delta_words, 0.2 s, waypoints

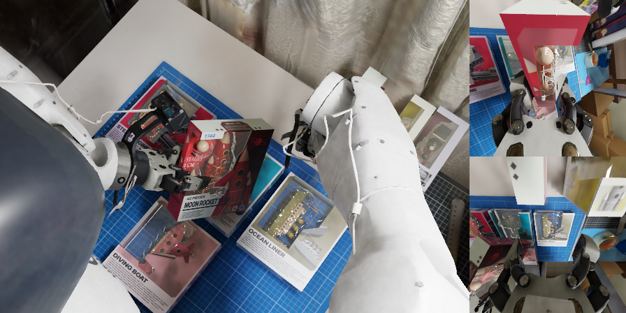R 159 903 301, 5 100 7, 80 0 -60, 105. L -66 900 284, 75 65 13, 52 -46 -72, 41. Camera 1092, 0 94 33, 100 0 0

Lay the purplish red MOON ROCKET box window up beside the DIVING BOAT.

R right 0 tipaway 0 open 1 L left 13 up 1 near 46 tipnear 12 cw 5 tipleft 2 close 7
